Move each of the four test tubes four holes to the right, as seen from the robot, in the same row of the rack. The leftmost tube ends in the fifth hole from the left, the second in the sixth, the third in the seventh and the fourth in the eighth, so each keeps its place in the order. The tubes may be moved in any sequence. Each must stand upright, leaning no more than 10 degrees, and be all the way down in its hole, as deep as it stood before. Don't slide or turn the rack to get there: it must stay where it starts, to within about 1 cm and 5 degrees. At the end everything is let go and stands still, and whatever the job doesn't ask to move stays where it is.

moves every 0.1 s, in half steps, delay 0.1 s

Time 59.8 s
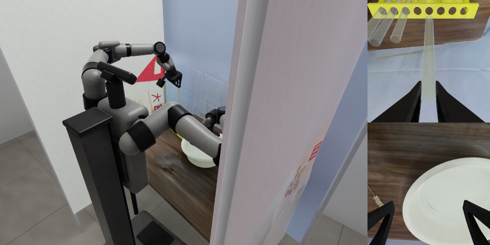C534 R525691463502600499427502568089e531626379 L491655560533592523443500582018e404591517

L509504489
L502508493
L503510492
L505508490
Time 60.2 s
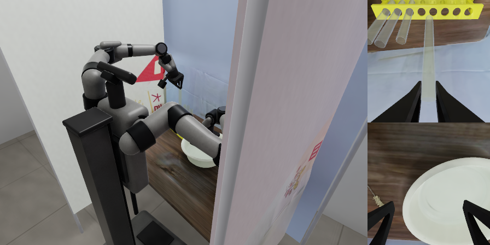C534 R525691463502600499427502568089e531626379 L493656558532592522443500582018e405591517

L505508490
L503508492
L503508492
L503508492
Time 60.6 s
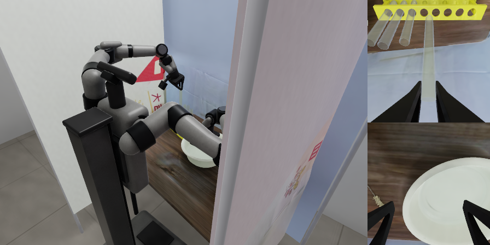C534 R525691463502600499427502568089e531626379 L494657557533592523443500582018e405592517

L503510492
L503506495
L502508496
L500510497
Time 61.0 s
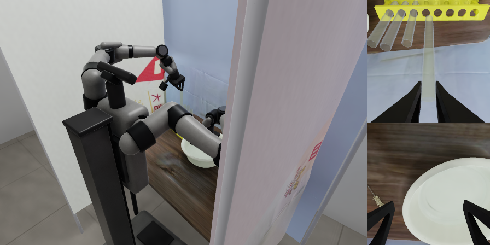C534 R525691463502600499427502568089e531626379 L495658556533592523443500582018e405592517

L497514497
L496516498
L496514501
L497512503
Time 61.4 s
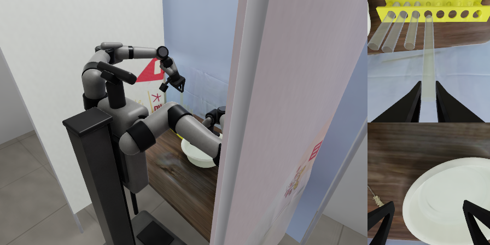C534 R525691463502600499427502568089e531626379 L495660555533592522444500583018e405592517

L498508501
L497504500
hold
hold
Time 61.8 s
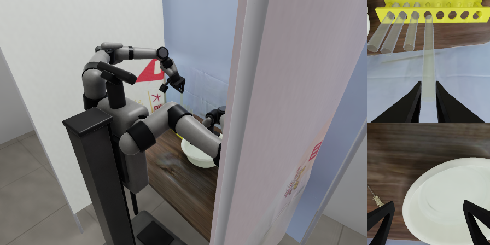C534 R525691463502600499427502568089e531626379 L495661555533592522444500583018e405593518

hold
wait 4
L502504499
L503508497
L505508496
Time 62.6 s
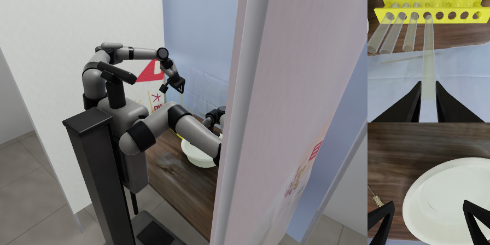C534 R525691463502600499427502568089e531626379 L495661555533592523443500582018e405593518

L503506497
L502508499
L500510497
L500512497
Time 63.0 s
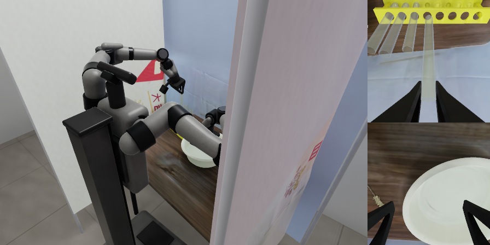C534 R525691463502600499427502568089e531626379 L495662555533592523443500582018e405593518

L500510497
L500510500
L499510498
L500512497
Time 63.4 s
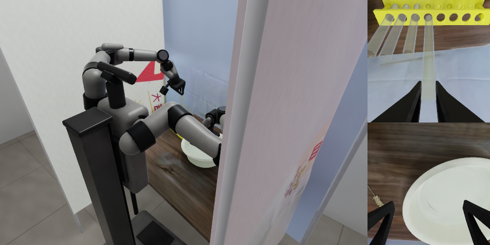C534 R525691463502600499427502568089e531626379 L495664554533592523443500582018e405594518

L500512497
L499512498
L500508497
hold
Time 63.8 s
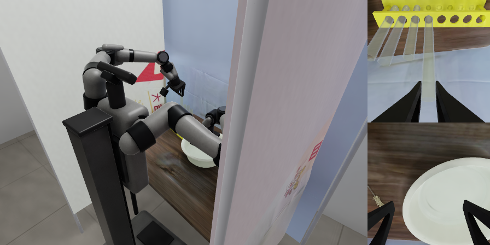C534 R525691463502600499427502568089e531626379 L495666554532592523443500582018e405594518

hold
hold
L502512499
L503524497
L502522496
